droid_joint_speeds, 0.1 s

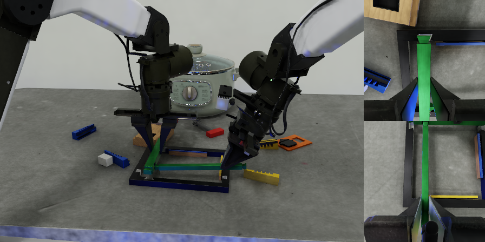R joints 30 96 59 -35 -23 -54, 269 -69 43, 2 49 -87, 100 -5 -1, 10. L joints -35 119 92 -62 -2 -32, 329 75 39, 1 0 -100, -5 -100 0, 16. Camera -338 -46 368, 93 9 -37, 10 -99 0

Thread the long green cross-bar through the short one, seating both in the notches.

[-0.01, 0.00, 0.00, -0.01, 0.00, -0.01, 1.00, 0.00, 0.00, 0.00, 0.00, 0.00, 0.00, 1.00]
